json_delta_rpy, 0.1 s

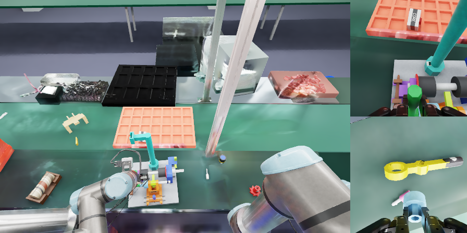R 392 -559 73, 58 4 -82, 21 96 19, 23. L 320 218 136, 50 5 -87, 15 -99 2, 20. Camera -59 10 974, 68 4 -73, 5 -100 0

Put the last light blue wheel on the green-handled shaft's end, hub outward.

{"right": {"position": {"x": -0.2, "y": 4.6, "z": 1.1}, "rotation": {"roll": 0.7, "pitch": 0.2, "yaw": -0.2}, "grip": 0.00}, "left": {"grip": 0.00}}
